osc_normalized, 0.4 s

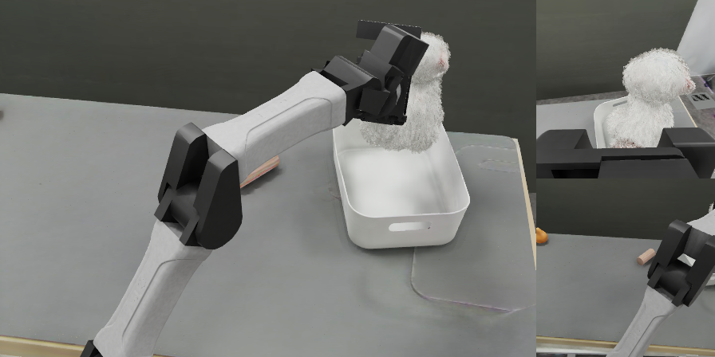R 513 293 236, 45 74 -50, 86 -51 1, 26. Camera 61 -566 966, 21 70 -68, 96 -29 0

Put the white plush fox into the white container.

[-0.018, -0.005, -0.363, -0.017, 0.035, -0.010, 1.00]
